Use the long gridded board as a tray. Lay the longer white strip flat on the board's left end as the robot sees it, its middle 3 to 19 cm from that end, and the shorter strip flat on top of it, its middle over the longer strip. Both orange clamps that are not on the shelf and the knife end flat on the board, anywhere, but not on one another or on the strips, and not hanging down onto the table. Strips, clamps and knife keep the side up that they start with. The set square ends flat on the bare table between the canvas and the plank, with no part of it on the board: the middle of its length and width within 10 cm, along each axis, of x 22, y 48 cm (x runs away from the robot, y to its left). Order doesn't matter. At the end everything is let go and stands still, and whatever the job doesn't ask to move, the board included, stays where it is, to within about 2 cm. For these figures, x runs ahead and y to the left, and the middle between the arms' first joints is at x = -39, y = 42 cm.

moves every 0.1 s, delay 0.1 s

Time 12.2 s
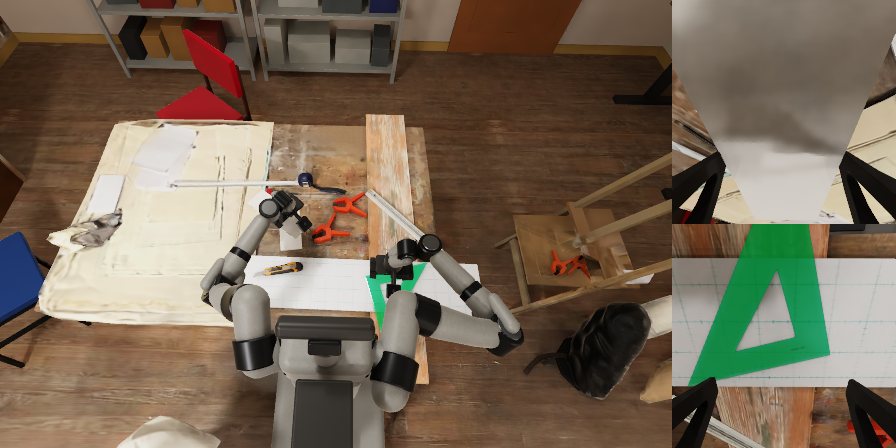C559 R548793375500600499400500505089e604733313 L455797435480596518437501422081e422749345

L495467467500490501490
L493477468500491502490e472457489
L493485466499492502490e478462488
L495491479500496501490
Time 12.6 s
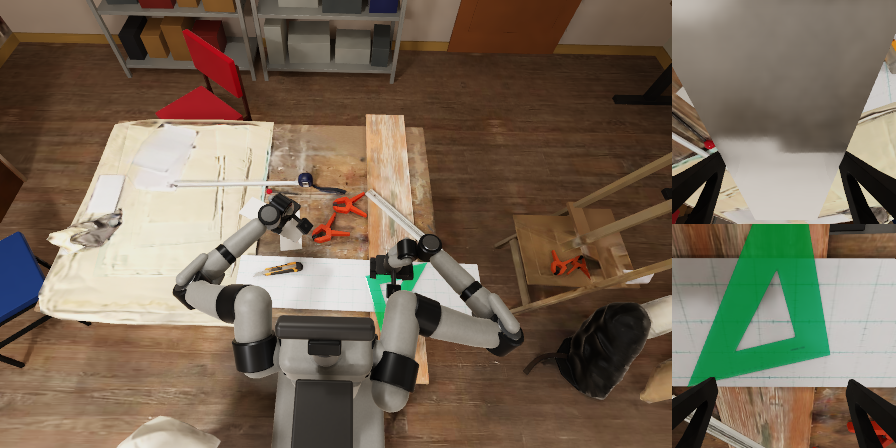C559 R548793375500600499400500505089e604733313 L454785421477597513449500414081e410735341

L496494480501496501490
L497500470500494500490e488478488
L499502461499494500490e487473485
L495500476500496501490
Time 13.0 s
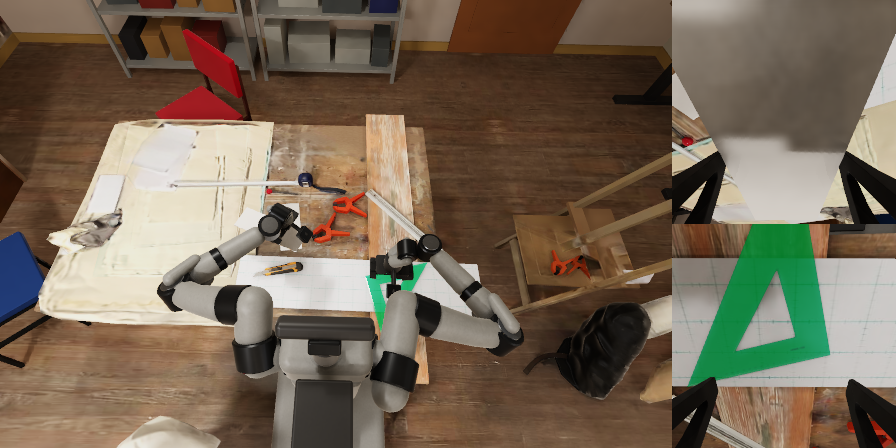C559 R548793375500600499400500505089e604733313 L454783409476597511456499410081e405726337

L496498481502495501490
L499505472501494500490
L499511462499494500490e494479488
L496509475499495500490e498477494
